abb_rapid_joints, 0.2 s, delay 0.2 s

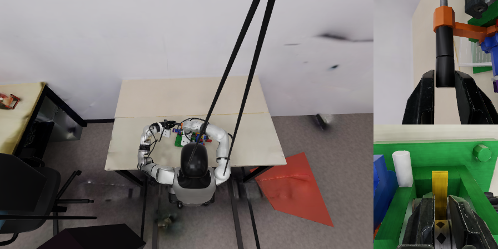R joints -112 -24 97 19 17 -16 73, 285 33 122, 4 -1 -100, 18 98 0, 13. L joints -37 52 -1 9 -2 -32 -64, 346 124 196, 49 -80 -35, -49 8 -87, 17. Camera -179 24 1119, 49 2 -87, 1 -100 -1
T_ROB_R: MoveAbsJ [-112.3,-23.7,97.1,19.0,16.7,-15.5,72.7], vmax, fine, tool0;
T_ROB_R: g_MoveTo 12.5;
T_ROB_L: MoveAbsJ [-36.9,52.5,-1.3,9.5,-2.4,-32.5,-63.6], vmax, fine, tool0;
T_ROB_L: g_MoveTo 16.7;

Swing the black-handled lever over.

T_ROB_R: MoveAbsJ [-112.4,-23.7,96.9,18.8,16.7,-15.1,73.0], vmax, fine, tool0;
T_ROB_R: g_MoveTo 27.5;
T_ROB_L: MoveAbsJ [-36.8,52.6,-1.2,9.3,-2.4,-32.8,-63.6], vmax, fine, tool0;
T_ROB_L: g_MoveTo 0.0;
